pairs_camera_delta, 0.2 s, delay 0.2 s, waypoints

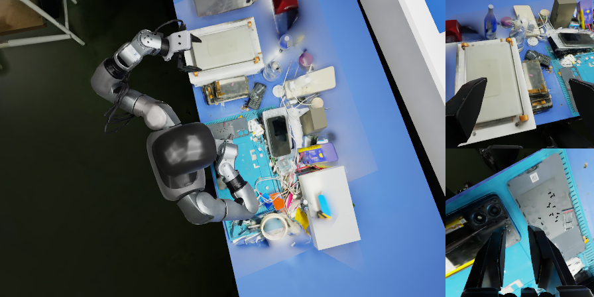R -4 -12 1173, -16 -13 98, 27 -96 -9, 20. L -74 -283 967, 83 4 56, 0 100 -8, 82. Camera 1225, -1 -5 -100

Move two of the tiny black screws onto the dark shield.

R: position x=-9 y=-50 z=+13 rotation rx=-8.2 ry=+9.7 rz=-25.9 grip=-1 | L: position x=+0 y=+0 z=+0
